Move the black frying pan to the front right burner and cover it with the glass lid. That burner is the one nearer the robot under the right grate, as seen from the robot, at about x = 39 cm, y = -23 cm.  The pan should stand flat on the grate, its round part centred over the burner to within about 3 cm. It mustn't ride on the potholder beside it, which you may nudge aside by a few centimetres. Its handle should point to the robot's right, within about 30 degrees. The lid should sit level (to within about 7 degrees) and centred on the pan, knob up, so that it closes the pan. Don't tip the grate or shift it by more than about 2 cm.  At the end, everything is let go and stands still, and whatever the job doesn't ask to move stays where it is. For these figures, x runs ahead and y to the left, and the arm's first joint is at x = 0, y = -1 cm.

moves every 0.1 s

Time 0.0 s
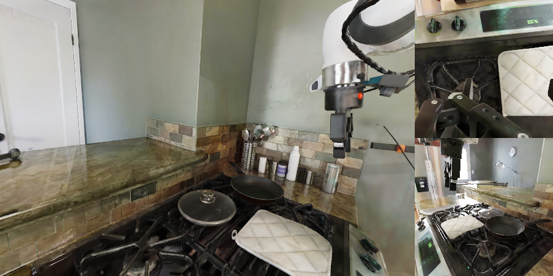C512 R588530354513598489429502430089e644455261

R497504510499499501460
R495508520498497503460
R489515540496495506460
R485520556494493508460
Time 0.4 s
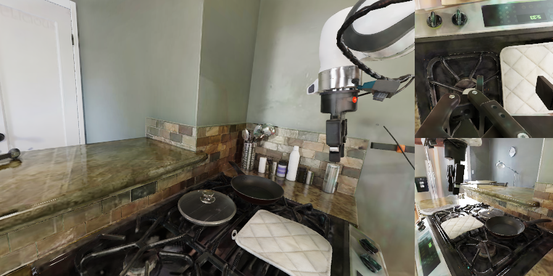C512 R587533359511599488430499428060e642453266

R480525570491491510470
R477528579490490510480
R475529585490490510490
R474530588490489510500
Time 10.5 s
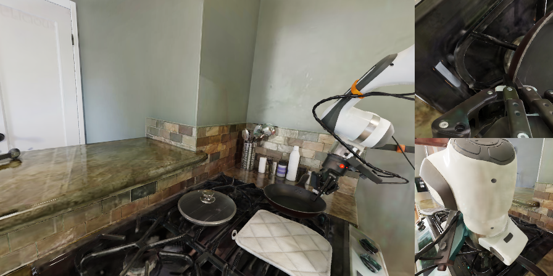C512 R604582394455589489414454480004e619451306

R496500496
R497499496
R497498496
R498498497
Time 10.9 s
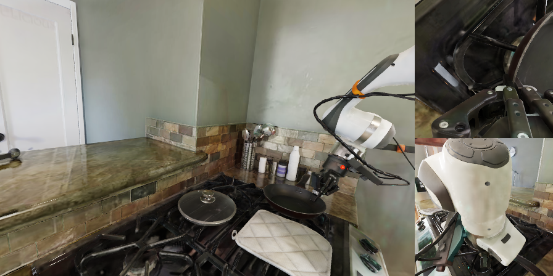C512 R604582394455589490414454480004e620451306

R498498497
R498498498
R499498500
R500498501
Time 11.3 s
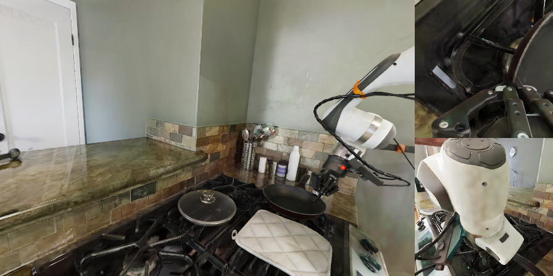C512 R603582393454588490414453479004e620451305

R500498501
R500498501
R500498501
R500498501
R500498501
R500498501
R500498501
R501498501
R502498501
R502498501
R502498501500500500527
R502497501500500500527
R502497501500500500525
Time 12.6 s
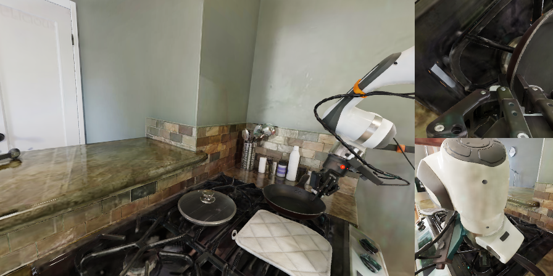C512 R603581393454588491414453479020e620451305

R503498500499500500515
R508490500498500500506
R512481501
R510463502499500499540
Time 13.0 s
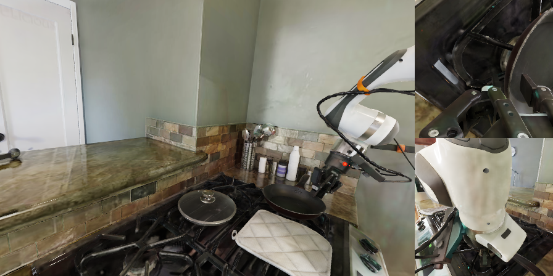C512 R605578394455589490414454478032e622450303

R505449502499501497540
R475458496500502494540
R446472490501502492537
R421489484501501490527
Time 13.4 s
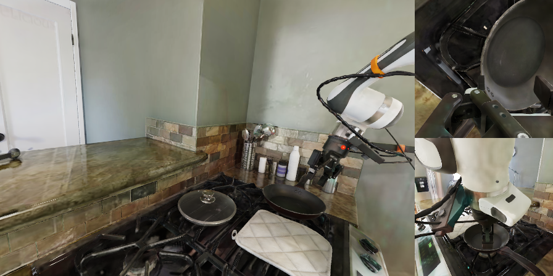C512 R598565394459591491412458478066e626449294

R410503482501501488518
R410509482502501487508
R414511484502502487500
R417510486503502488500
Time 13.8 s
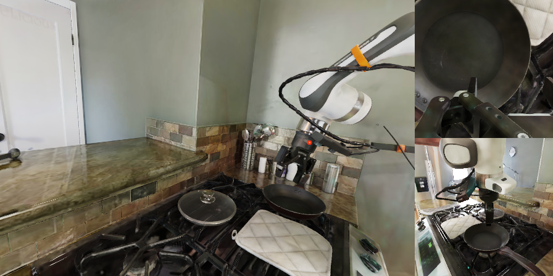C512 R570564389470595493408469476080e623448291

R419510488503503488500
R418512490503503487500
R416513493502503487500
R413514495502502487500
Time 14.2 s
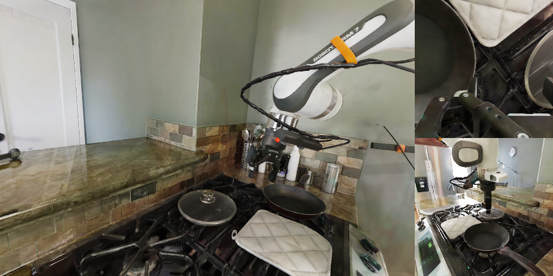C512 R546563383481598496405481476080e616449293

R411515496502502487500
R413516497501502487500
R416517496500502488500
R426524497499502488500
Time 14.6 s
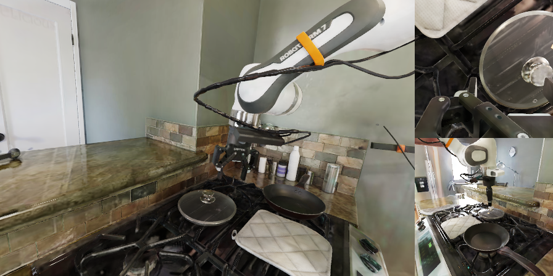C512 R521563381491600501403492476080e604451300

R435530497499502489500
R454539499498502491500
R468546500498501494500
R482544501497501496500
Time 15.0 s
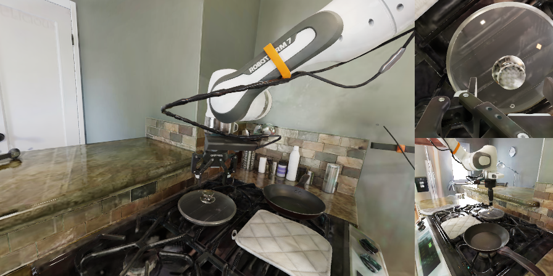C512 R508569380498600501403498476080e593456306

R489539501498501497500
R491529501
R492521500
R492516499
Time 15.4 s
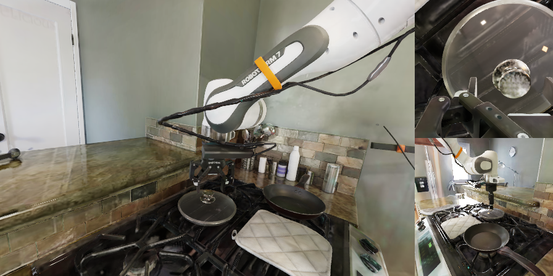C512 R508574380500600501403500476080e590458308

R492514499
R492514499
R493514498
R493514498
R494510499
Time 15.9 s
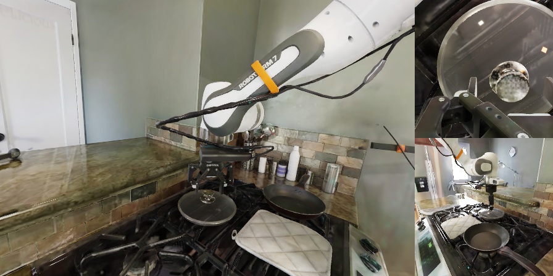C512 R507577380500600500403500477080e589459309

R497506500
hold
R501498501
R502497501
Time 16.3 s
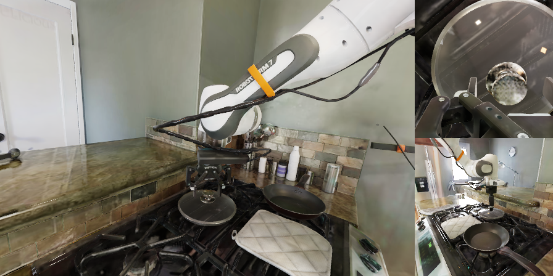C512 R506578380500600500403500477080e587460310

R502497500
R502498499
R502499498
R502499498
R502499498
R502499498
R502499498
R502499498
R502499498
R502499498
R502499498
R502499498
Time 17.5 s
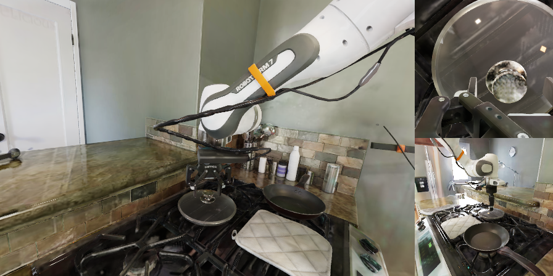C512 R506578380500600500403500477080e588459310

R502499499
hold
hold
hold
hold
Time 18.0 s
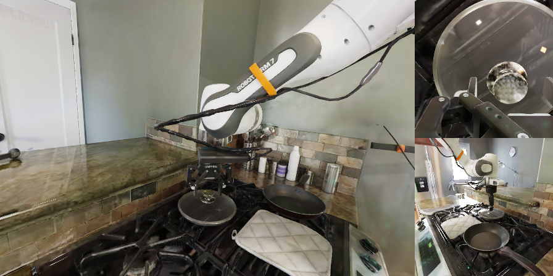C512 R506578380500600500403500477080e588459310

R500500500499500500460
R500500500499500500460
R500500500499500500460
R500500500500500500460
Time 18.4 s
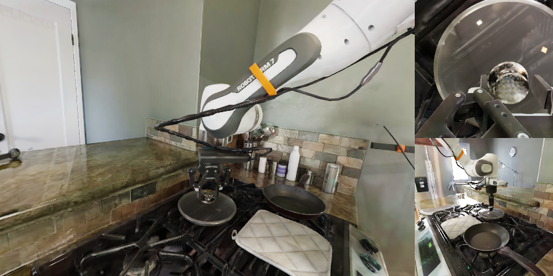C512 R506578380500600500403500477051e588459310

R499500500500500500460
R499500500500500500460
R499500500500500500460
R499500500500500500460
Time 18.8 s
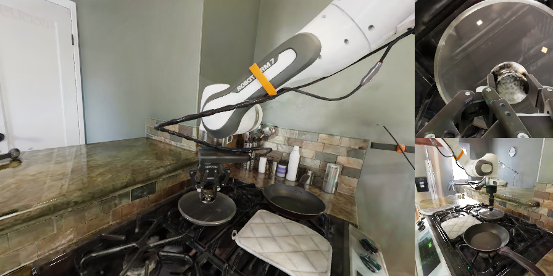C512 R506578380500600500403500477041e588459310

R499500500500500500460
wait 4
R499490500
R499480500
R505462500
R510446502
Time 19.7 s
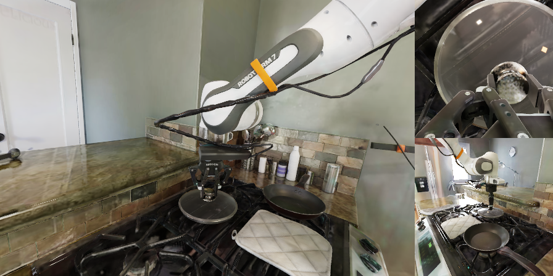C512 R507574380501600499403501477041e590458309

R531444505
R551449508
R570466510
R581482509
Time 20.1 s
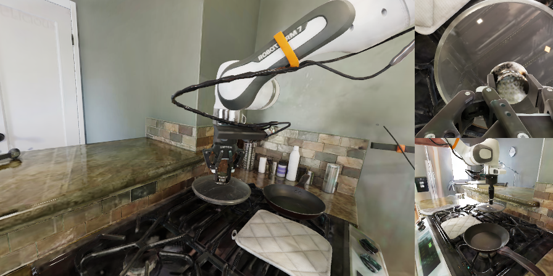C512 R520561382501600499402501478041e599453303

R585493507
R584497505
R582497505502498502490
R579495506503498503490
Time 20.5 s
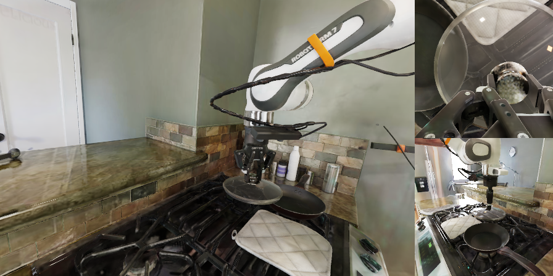C512 R545562384503600496402502478041e610450297

R575495507503498503490
R571494507504498504490
R561494507504498504490
R553495507504499503490
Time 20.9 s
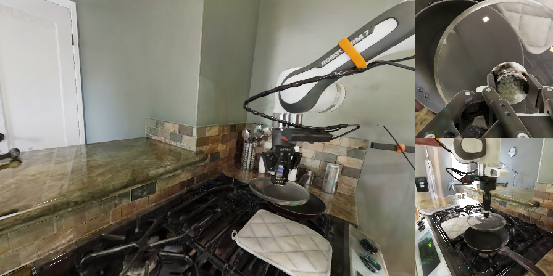C512 R567562385502600496402501478041e619448291

R540495507505499503490
R530495507505498503490
R516495506505498503490
R508495506504498502490
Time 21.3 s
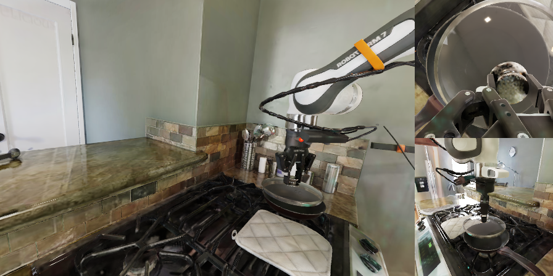C512 R576562385502600496402501478041e623448288

R502494506504499502490
R501494507504499502490
R501494508504499502490
R501494508504499502490
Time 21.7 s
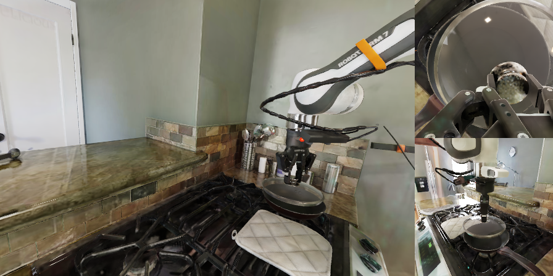C512 R577561386501600497402501478041e623448288

R501495506503499502490
R501497504
R501499502
hold
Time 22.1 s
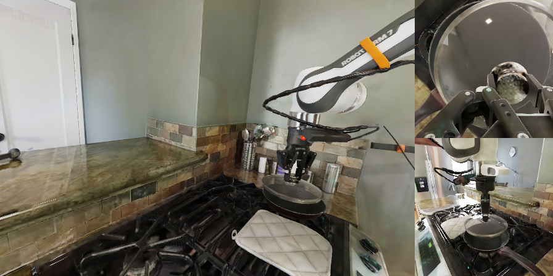C512 R577560387500600499403500477041e624448287

hold
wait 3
R506505503
R513509506
R513509506
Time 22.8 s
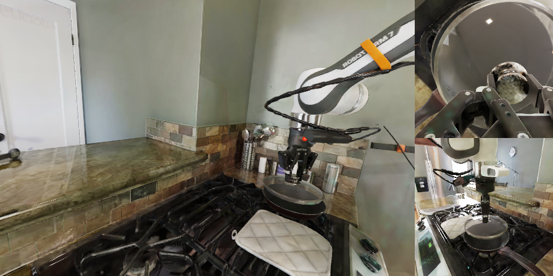C512 R579561387499600500403499477041e624448287

R511513505
R508516505
R505514504
R503515504
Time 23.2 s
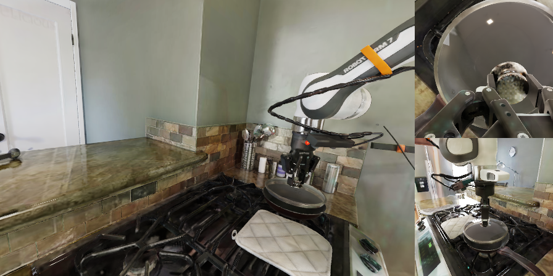C512 R581564388499600500403499477041e624448288

R502515504
R502515505
R502512504
R502511504
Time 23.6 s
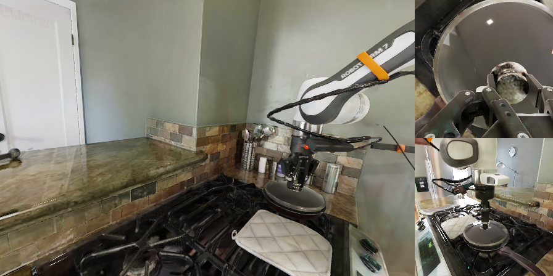C512 R581567388499600500403499477041e623448289

R501511504
R501512504
R501513504
R501511504
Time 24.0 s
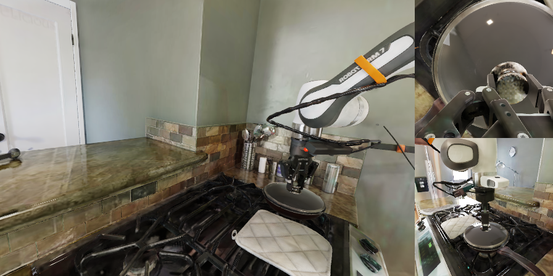C512 R581569388500600500403500476041e623448290

R501508504
R501506503
R501505502
R501505502
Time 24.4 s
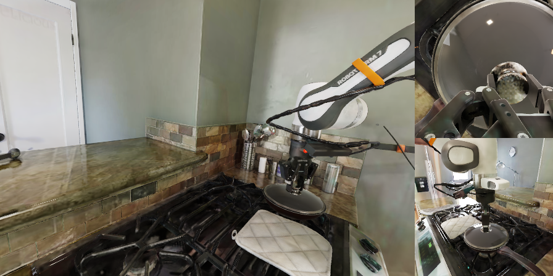C512 R581571388500600500403500477041e622448291

R500503502
R500502501
R500502501
R500502501
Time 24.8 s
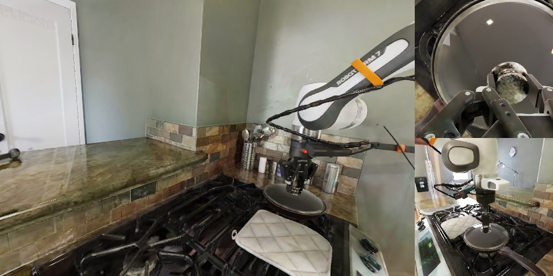C512 R581571389499600500403499477041e622448291

R500502501
R500502500
R500502499
R500502499
R500502499
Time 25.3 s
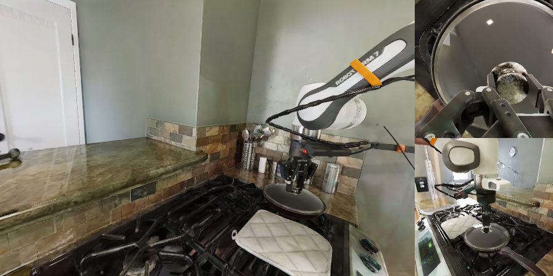C512 R581571389499600500403499477041e621448292

R500502499500500499540
R500501499500500499540
R500500498500500499540
R499498499500500499540
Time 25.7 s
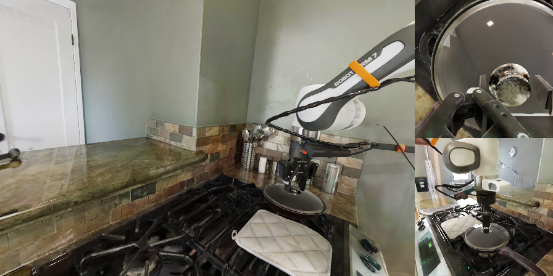C512 R582572389500600499403500477063e621448292

R499487499501500500530
R499477500501500500521
R500462498500500500511
R501449496
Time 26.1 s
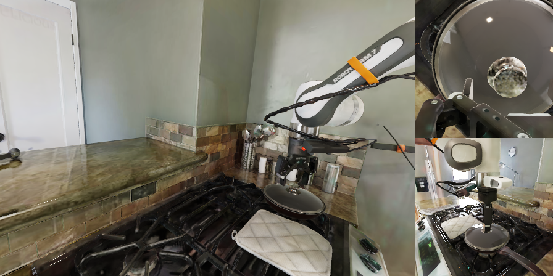C512 R581568390500600499403500477088e621448291

R502443494
R503443493
R504453492
R504462492
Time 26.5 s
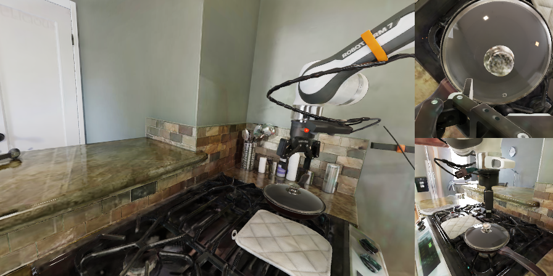C512 R580554391499600499403498477088e625448287

R505476492
R505485492
R505491493
R505493493
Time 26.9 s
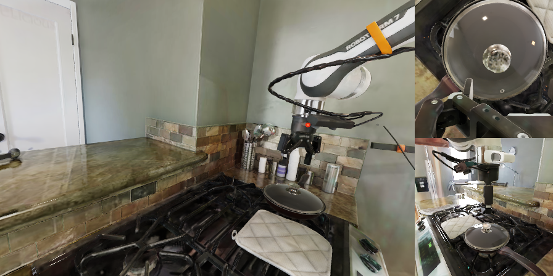C512 R580551391498600499403498476088e626448285

R505492493
R505492493
R505493494
R504494496
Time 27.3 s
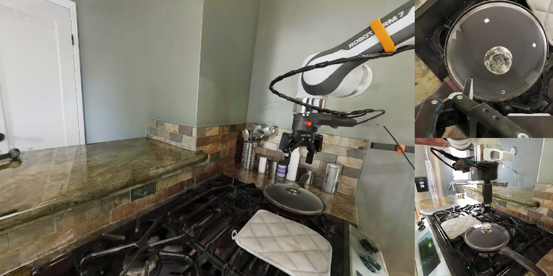C512 R581549390500600499403499476088e626448284

R502497497
R501500497
R500503498
R500503498
